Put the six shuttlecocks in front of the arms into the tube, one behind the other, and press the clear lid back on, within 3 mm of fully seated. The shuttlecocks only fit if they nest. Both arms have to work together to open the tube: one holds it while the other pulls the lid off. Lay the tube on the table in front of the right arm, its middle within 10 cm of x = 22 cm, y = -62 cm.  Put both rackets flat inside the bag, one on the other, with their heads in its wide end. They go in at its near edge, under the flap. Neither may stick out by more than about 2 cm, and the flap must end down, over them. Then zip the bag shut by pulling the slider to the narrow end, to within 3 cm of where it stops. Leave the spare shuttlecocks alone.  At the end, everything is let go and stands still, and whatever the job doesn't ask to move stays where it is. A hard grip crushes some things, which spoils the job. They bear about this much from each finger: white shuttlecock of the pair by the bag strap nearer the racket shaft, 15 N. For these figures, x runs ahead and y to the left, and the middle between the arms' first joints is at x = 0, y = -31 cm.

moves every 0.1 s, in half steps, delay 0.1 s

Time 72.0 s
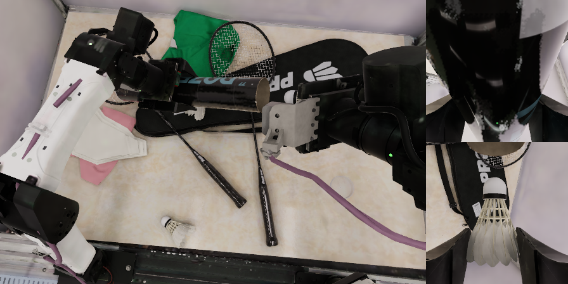C575 R545609300466576555493440579050 L490648322550586512517477596062

R432540521494490503500
R423538518496492502500
R423534518498496504500
R427534517
R441530518
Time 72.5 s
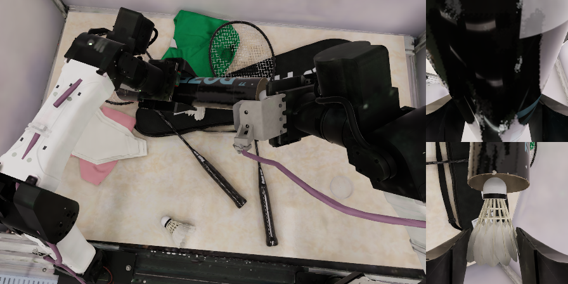C575 R535616303463578551488442580050 L490648322550586512517477596062

R451524517
R469516511
R482508506
R490502501500506500520
R494502499500504500520
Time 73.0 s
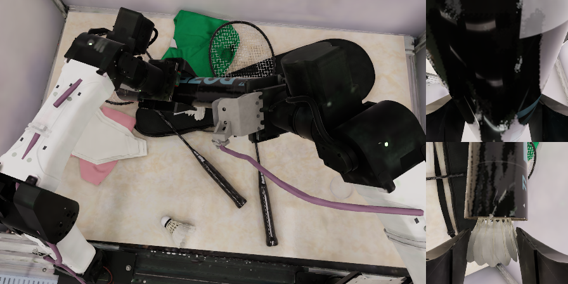C575 R527620306462577551489441580052 L490648322550586512517477596062

R494502499500504500515
R492502499
R494504499
R496504498
R498504500
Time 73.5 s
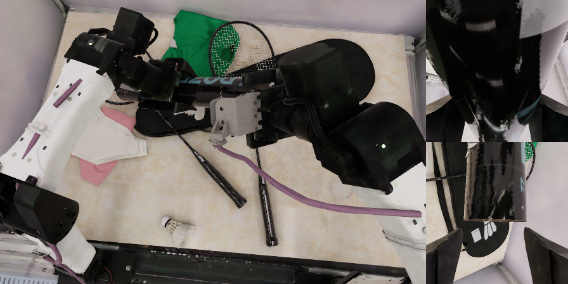C575 R527619306462577552490441580070 L490648322550586512517477596062

R500504500
R500504500
hold
hold
hold
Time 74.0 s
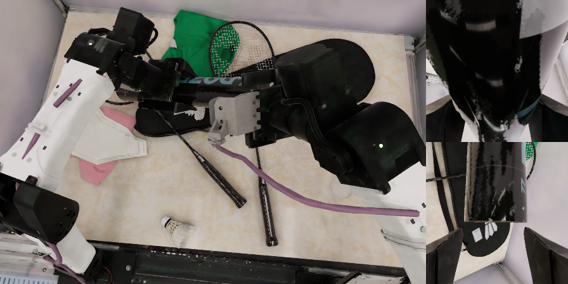C575 R527620306463577552491441580070 L490648322550586512517477596062

hold
R518492494
R535482489
R558472474496500500500
R574460457496500502500
R545478427487508509500
R501500403481512516500
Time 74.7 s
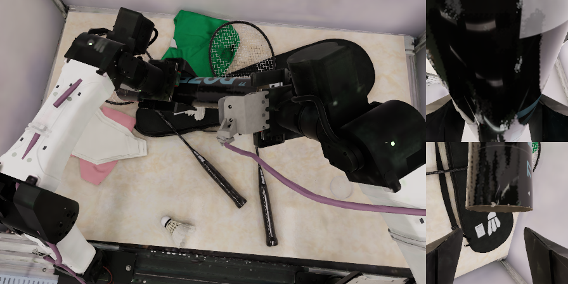C575 R532620305465578551493443582070 L490648322550586512517477596062

R448538383470520521500
R416564378464526524500
R408572384464534526500
R413566394466542525500
R416556402471548527500
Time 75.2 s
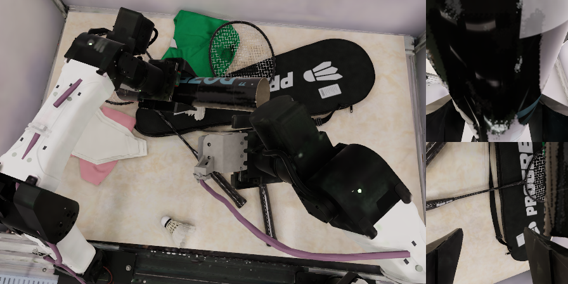C575 R520632284463585538503461592070 L490648322550586512517477596062

R412548404474550527500
R410550404474552525500
R408554405474552523500
R405562409474552521500
R403574411474554517500
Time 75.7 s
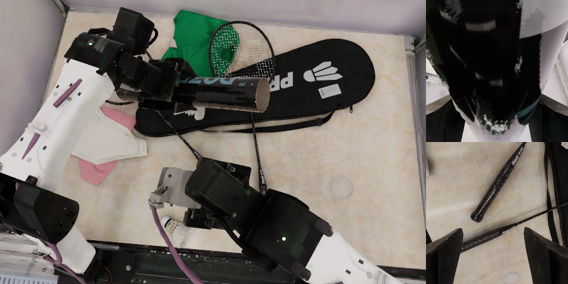C575 R502645262461587530527479594070 L490648322550586512517477596062

R401580409473552515500
R401578409475552514500
R417578428481546514500
R433580448485542512500
R462570478491532509500
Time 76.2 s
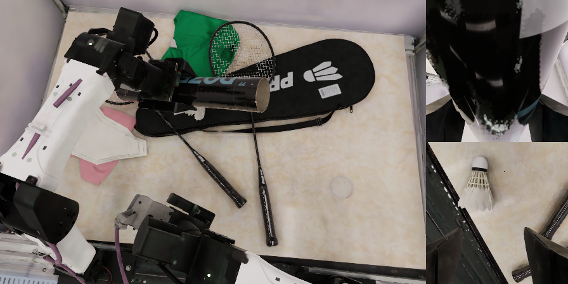C575 R484662242464590525549496587070 L490648322550586512517477596062

R478556498497522508500
R487528509501514508500
R489506511505508508500
R489494513505506506500
R497494510504504502500
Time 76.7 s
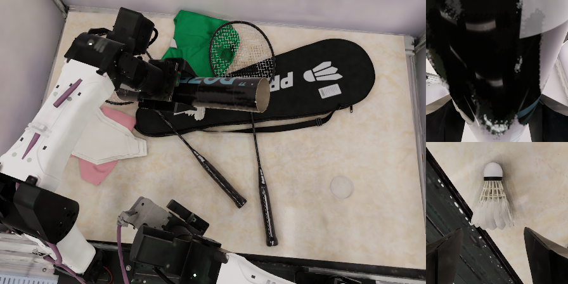C575 R480672240464590525558501582070 L490648322550586512517477596062

R501496508
R503496508
R503496508
R503496506
R500496504
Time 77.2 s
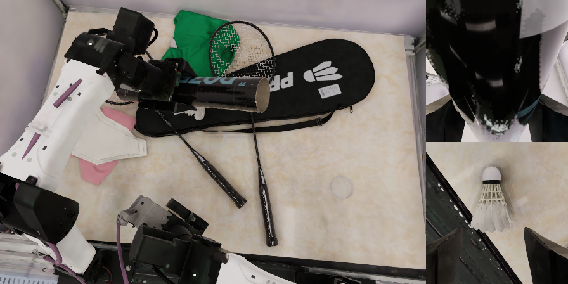C575 R480672240463589527559500581070 L490648322550586512517477596062

R500496502
hold
hold
hold
hold
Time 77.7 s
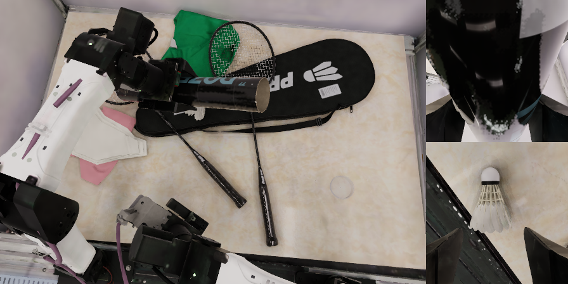C575 R480671241464589527559499581070 L490648322550586512517477596062

hold
hold
hold
hold
hold
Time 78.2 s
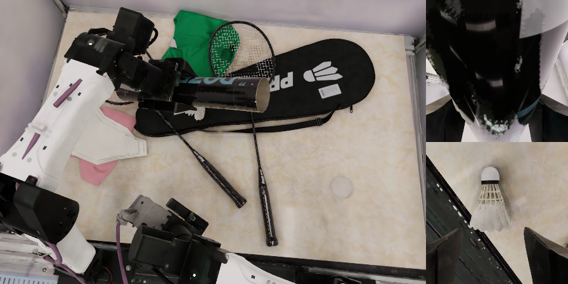C575 R480671241464589527559499581070 L490648322550586512517477596062

R500516500
R498530498500498502500
R496554496
R495576494500494500500
R495574494
R492560497500494504500
R488538497501494506500
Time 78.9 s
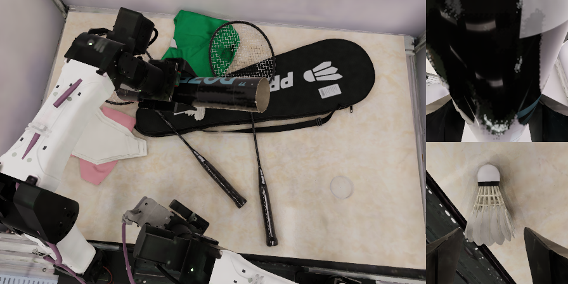C575 R481681240466590526559498581070 L490648322550586512517477596062

R488524499503494508500
R490518497501494506500
R496516496500494504500
R498514496500494502495
R499514494500494502495
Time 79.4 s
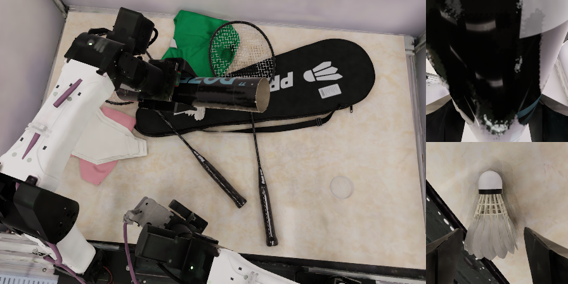C575 R479683241464589527559499581069 L490648322550586512517477596062

R501514494500494500495
R501514494500494500495
R501510494500496500495
R498506496498496502495
R498502496498498502495
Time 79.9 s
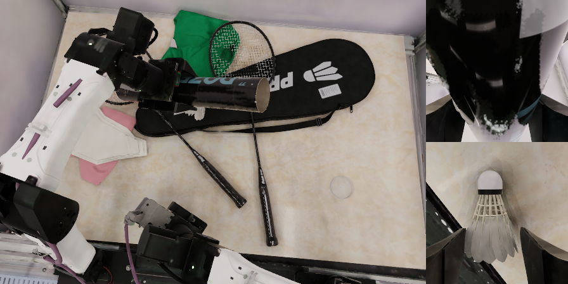C575 R480685241464589527558499582060 L490648322550586512517477596062

R498500496498498502495
R498498498500500500495
R500498498500500500495
R500498500500500500495
R500498498500500500495
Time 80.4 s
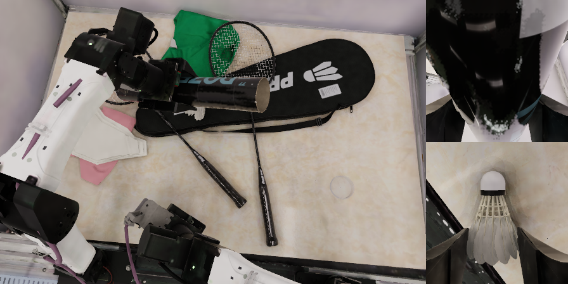C575 R479685240463589526557500582052 L490648322550586512517477596062

R500498498500500500495
R500498500500500500495
R500498500500500500495
R500498500500500500508
hold
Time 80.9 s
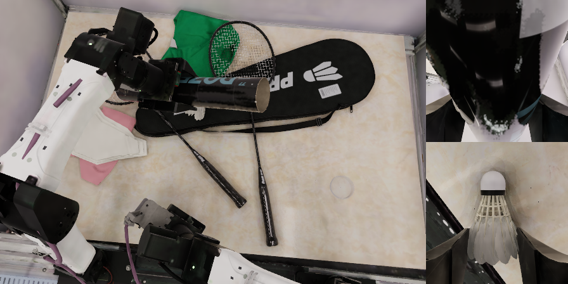C575 R479685240463589526557500582051 L490648322550586512517477596062

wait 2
R502478500
R502456498
R506410501
R506366503502498500500
R528340519508494501500
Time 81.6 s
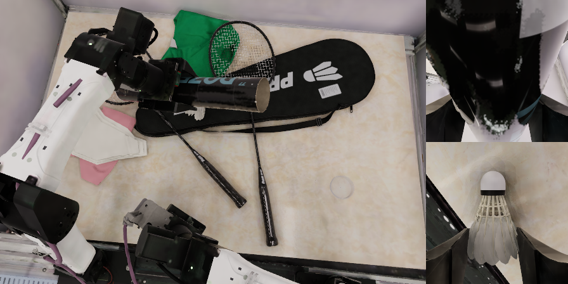C575 R480682240464590525557499582051 L490648322550586512517477596062

R557334533514490499500
R601358550521484490500
R629380568528480481500
R643394586532478477500
R646396592536476474500
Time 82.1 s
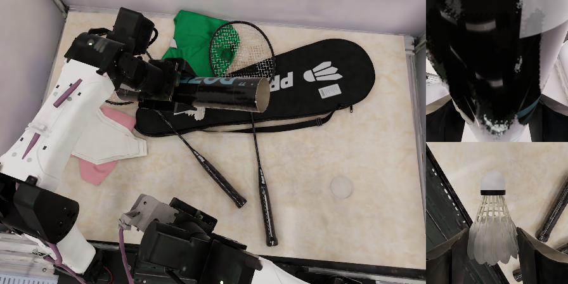C575 R488655246461587530549492587051 L490648322550586512517477596062

R644394590535472472500
R639390587537472472500
R639388585537470470500
R641390583537472468500
R643392580535472464500
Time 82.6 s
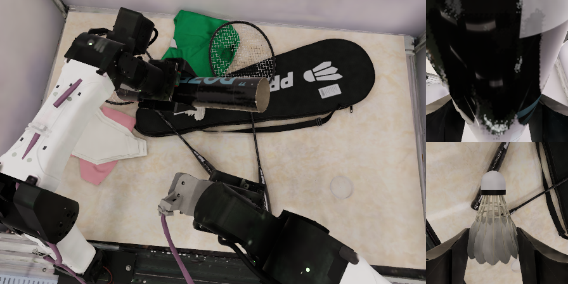C575 R512637262466585541534470589051 L490648322550586512517477596062

R643394580534472460500
R640394577532470459500
R640396573530470457500
R632402573526472457500
R620410575524472457500
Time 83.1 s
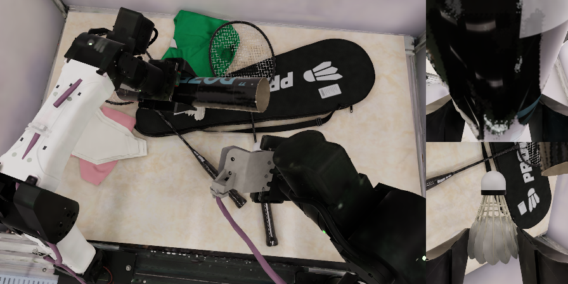C575 R535617279475581554514448584051 L490648322550586512517477596062

R581442584515476464500
R544476596507480469500
R508504586500484478500
R493514569497488488500
R496506537499492494500
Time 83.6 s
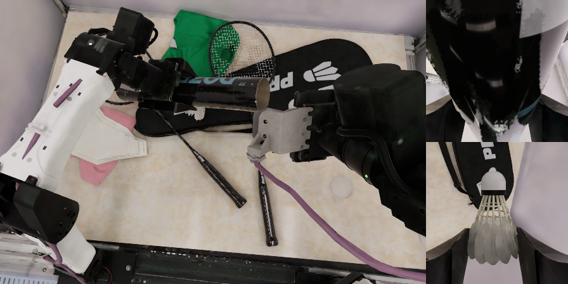C575 R547608296484579559495440580051 L490648322550586512517477596062

R504492516
R508488503
R510486503
R510488503
R510488503
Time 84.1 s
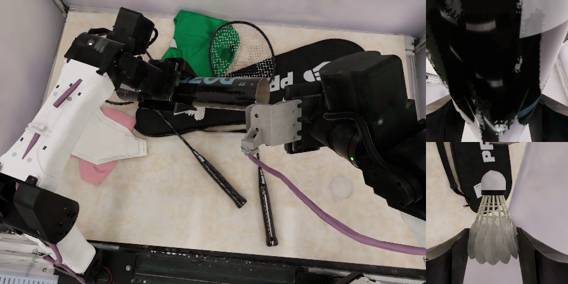C575 R546610299485580558491441580051 L490648322550586512517477596062

R508488501
R504488500
R502488498
R502490498
R502494498
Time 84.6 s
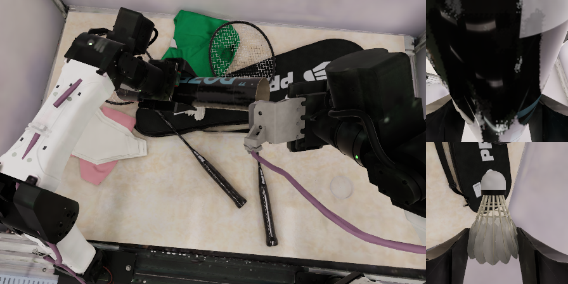C575 R547609299484580558492440580051 L490648322550586512517477596062

R502494498
R502496500
hold
hold
hold
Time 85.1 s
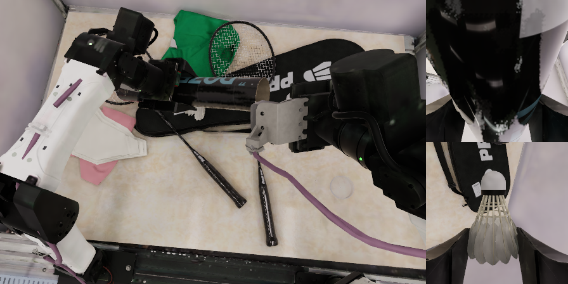C575 R547608299484579559492440579051 L490648322550586512517477596062

hold
R484504504
R468508505500502498500
R449516509500504496500
R431528513497506492500
R424546520495506492500
R430554523493508493500
R438554524495510494500
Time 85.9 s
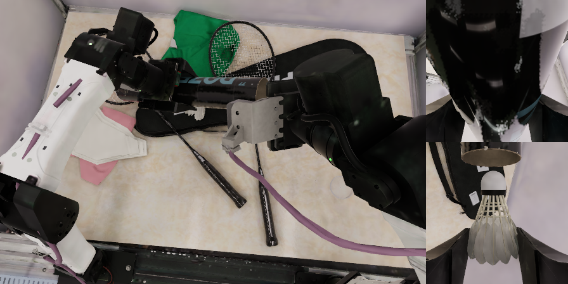C575 R537609300483579559491439579051 L490648322550586512517477596062

R436546526500508496500
R440538524502508498500
R446534521502506498500
R463526516502506498500
R477518512502506498500
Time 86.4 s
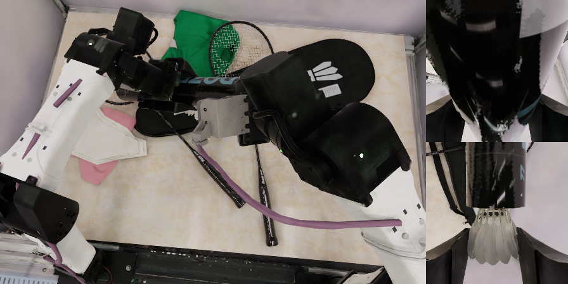C575 R528616303485580558491440580051 L490648322550586512517477596062

R487514507500506498519
R489514507500506496519
R488516505500504496515
R490522505497504494500
R490522503497502494500
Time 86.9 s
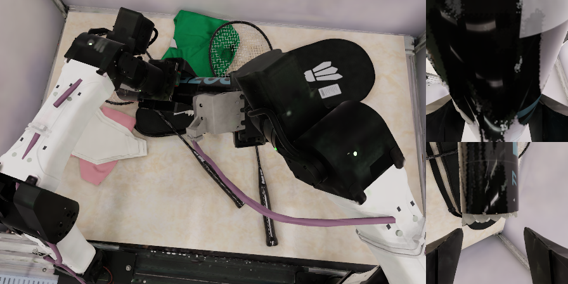C575 R526615304485579560493439579069 L490648322550586512517477596062

R494518501
R498510500
R502504500
hold
hold
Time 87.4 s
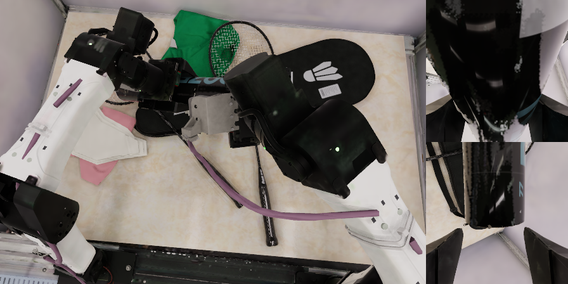C575 R525618305487580559493440580069 L490648322550586512517477596062

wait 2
R502496498
R502496498
R502496498
R502496498
R502494498
R502494498
R502494498
R502494498
R518484494 L485494512508500497490
R535476489 L468486525516500494490
R557468482500506504500 L433472551529500489490
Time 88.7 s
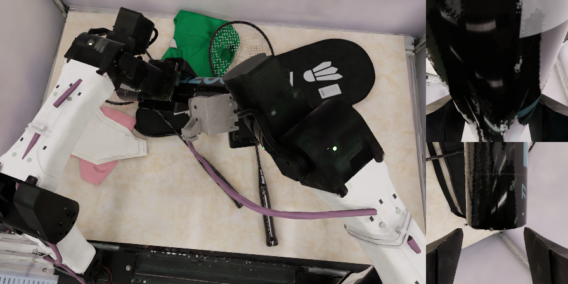C575 R525618305488580559492440580069 L490648322550586512517477596062

R570466479497510508500 L401458574543502484490
R549488491492526521500 L376440589556502478490
R520518500487540531500 L371424595566506475490
R475550513482556544500 L378414590572510473490
R448568523479568554500 L386410590574514473490
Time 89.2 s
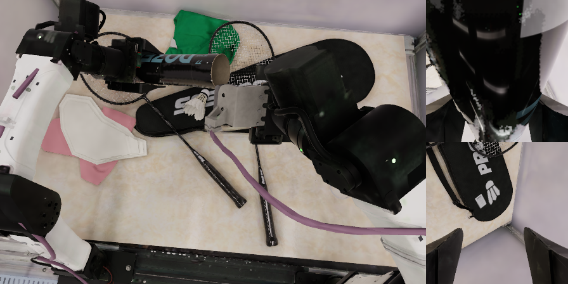C575 R535612303488577562505438578069 L470645336554579529509460591062

R431580537480576562500 L390410591576516474490
R422584540480580566500 L391412595576516474490
R419576538483582570500 L401420596572516477490
R416566540487584572500 L408432587566516479490
R414562541487584572495 L434444565555516483490
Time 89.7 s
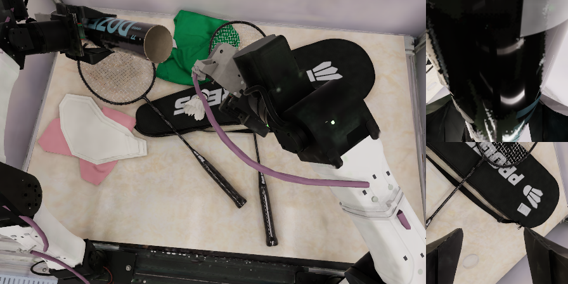C575 R526625308489580559560457568069 L443632355564553556500427568062

R412566541487584572495 L452446547547516487490
R412568541485584572500 L478454526535514490490
R411570539485584572500 L495460513528512495490
R410568541485584572500 L500470504522510498490
R410566543487584572500 L500476502518508498490
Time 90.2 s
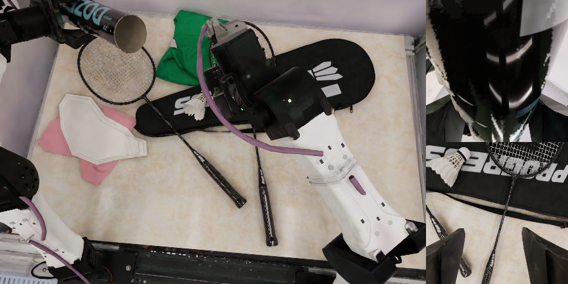C575 R514637315489580559595491530065 L435627362569539561497417556062

R410566543485584572500 L500478502516508498490
R410566543485584572500 L498482502514506499490
R412570543485582570500 L498486502512506499490
R412572543485582568500 L496490502508504499490
R423588536486570558500 L496494502
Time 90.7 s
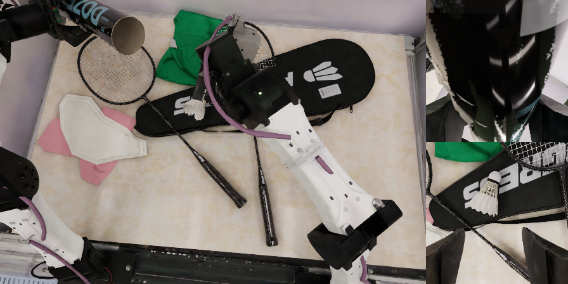C575 R501647321488579560593530480065 L436624362571534561497414551062

R434602529485558548500 L496500502
R456602518489538531500 L498502502
R470588517494524521500 L498506502
R477558514497512512500 L500504500
R481532512501506508500
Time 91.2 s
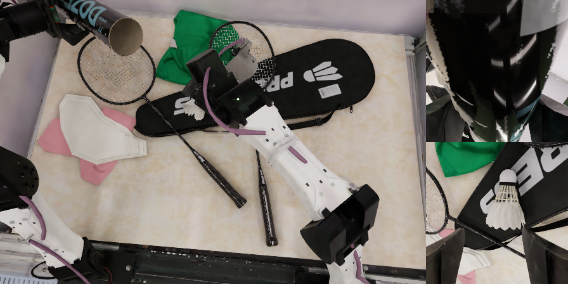C575 R494662324488580559575546453065 L435624363572533561498413549062

R483516510501502506500
R486520505
R490524501
R492526499
R492524499
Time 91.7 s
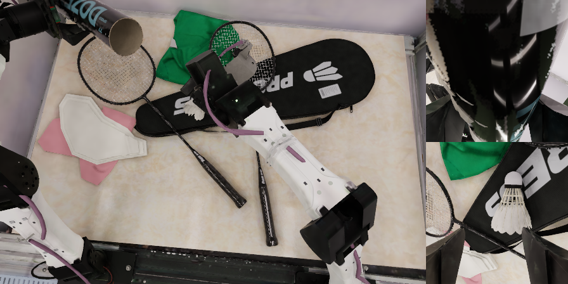C575 R492662326486579560573549452065 L435624363572533561498413549062

R494522499
R496514498
R496502498
R498492500
R500492500
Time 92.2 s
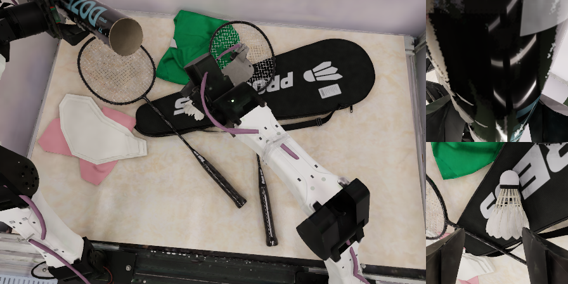C575 R491666326487580558573548451065 L435624363572533561498413550062

R500490502
R500492502
R500492502
R500492502
R502494500
R502496500
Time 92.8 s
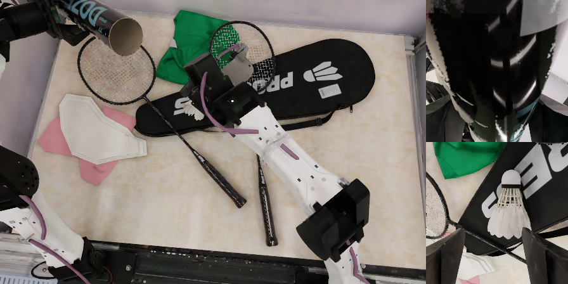C575 R491665326486580559573548452065 L436624363572533561498413550062

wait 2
R505514493500504496500
R509528487497504494500
R505552485497506492500
R503566488497508490500
R496556500501508494500
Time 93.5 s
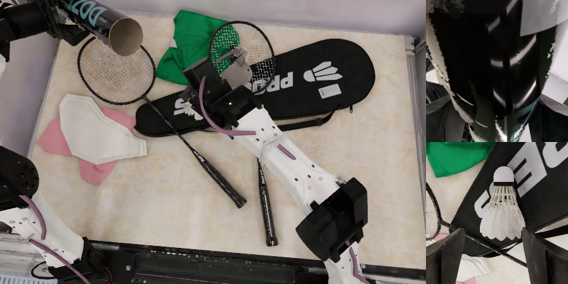C575 R491670324488582557574546450065 L436624363572533561498413550062

R491550511504506496500
R495552515501506494500
R499556512499506494500
R503544508499504494500
R503524510502504496500
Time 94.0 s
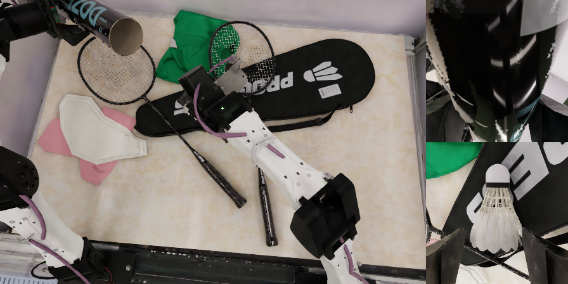C575 R489676324489582557573545449065 L435624363572533561498413550062

R503512508504504496495
R505512508504504496495
R505512506502504496495
R505512506502504496495
R505514506502502496495
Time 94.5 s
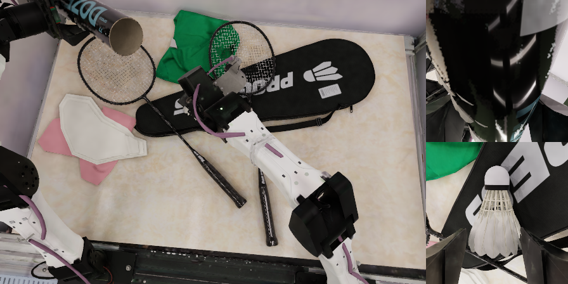C575 R489677324490581557573545449059 L435624363572533561498413550062

R502512504502502496495
R500506502502500498495
R500502500500500500495
R500498500500500500495
R502500500500500500495
